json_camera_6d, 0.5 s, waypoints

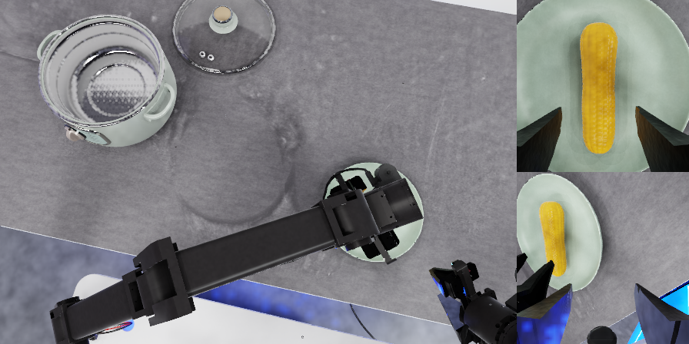R 300 189 657, -24 -20 95, 41 87 28, 51. L 202 82 741, 35 6 93, 46 85 -23, 59. Camera 806, 0 -26 -96
{"right": {"position": [0.300, 0.189, 0.657], "rotation": [0.881, -0.456, 0.125, 0.409, 0.868, 0.281], "gripper": 0.051}, "left": {"position": [0.202, 0.082, 0.741], "rotation": [0.813, -0.516, -0.271, 0.464, 0.854, -0.234], "gripper": 0.059}}

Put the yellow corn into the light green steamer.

{"right": {"position": [0.300, 0.189, 0.657], "rotation": [0.881, -0.456, 0.126, 0.409, 0.868, 0.280], "gripper": 0.052}, "left": {"position": [0.224, 0.085, 0.793], "rotation": [0.809, -0.515, -0.282, 0.462, 0.855, -0.236], "gripper": 0.060}}
